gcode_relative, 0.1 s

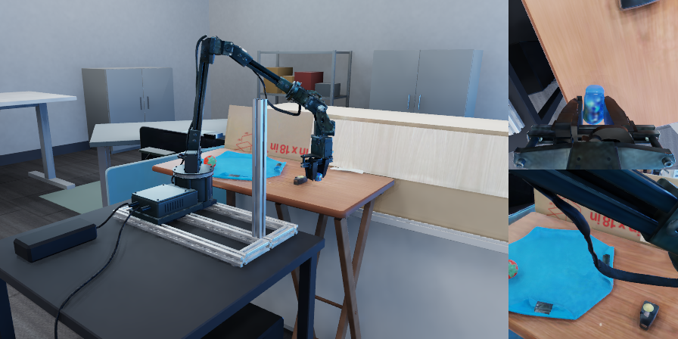R 192 -227 60, 0 0 -100, 95 -30 0, 21. Camera -671 -693 337, 77 58 -26, 61 -80 1

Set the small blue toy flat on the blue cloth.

G91 G1 X0.0 Y0.0 Z0.0 A0.0 B0.0 C0.0 S0.0
